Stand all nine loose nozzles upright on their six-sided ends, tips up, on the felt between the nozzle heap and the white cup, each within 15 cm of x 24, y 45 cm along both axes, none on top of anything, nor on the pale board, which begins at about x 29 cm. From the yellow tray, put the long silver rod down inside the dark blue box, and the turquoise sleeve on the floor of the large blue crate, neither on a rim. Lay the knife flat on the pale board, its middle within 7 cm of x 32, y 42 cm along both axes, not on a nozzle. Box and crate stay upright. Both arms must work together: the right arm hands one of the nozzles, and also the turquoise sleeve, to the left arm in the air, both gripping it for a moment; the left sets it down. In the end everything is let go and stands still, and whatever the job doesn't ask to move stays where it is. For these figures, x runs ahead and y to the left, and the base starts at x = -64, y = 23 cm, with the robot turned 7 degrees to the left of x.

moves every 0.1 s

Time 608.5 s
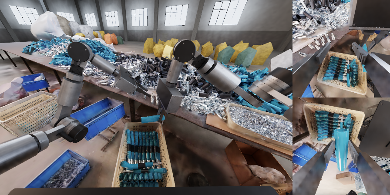C534 R512591341483598496516499401029e583542319 L499569360572567516522500402049e416574318 E500534

L500530444496505520500e493488504
L493531453496503518500e494490503
L490528463498503516500e495492502
L490521474498502512500e497494502
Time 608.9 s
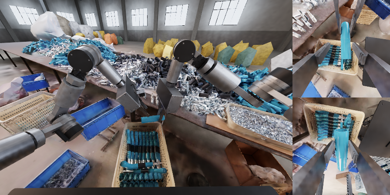C534 R512591341483598496516499401029e583542319 L496581341553584509517499401049e414570320 E500534

L493512486499500507500e498497501
L497505495e499499500
hold
hold
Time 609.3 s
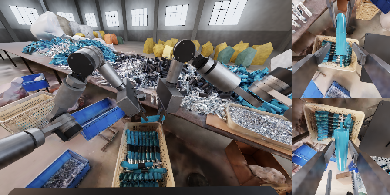C534 R512591341483598496516499401029e583542319 L495584338550586508517500401049e414570320 E500534

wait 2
L503508501e500506499
L510524503e501517497
L511528503e501520496
L505514501e500511498
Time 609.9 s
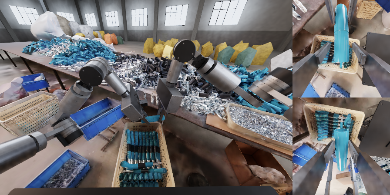C534 R512591341483598496516499401029e583542319 L498592339549587508517500401049e414574319 E500534

L501503500
hold
hold
hold
L500499500500500500460
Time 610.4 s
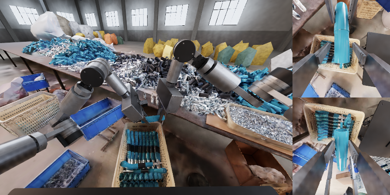C534 R512591341483598496516499401029e583542319 L498592339549587508517500401044e414575319 E500534

L500500500500500500460
L500500500500500500460
L500500500500500500471
L500499500500500500471
